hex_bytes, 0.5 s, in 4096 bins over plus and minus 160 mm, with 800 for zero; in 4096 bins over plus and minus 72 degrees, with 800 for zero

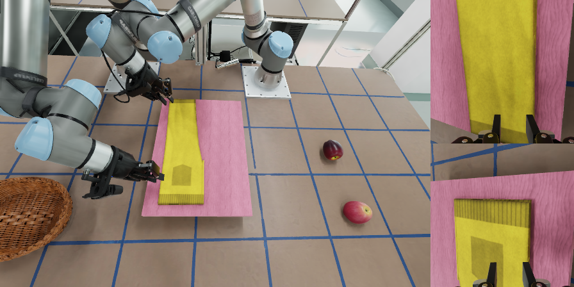R -155 568 193, 56 83 1, -83 56 -3, 29. L -161 559 517, 44 90 1, -90 44 -3, 29. Camera 706, 5 87 50, 100 -6 0

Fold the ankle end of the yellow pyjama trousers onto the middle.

55B70367970581795FADB83352C7757157F9802AD8
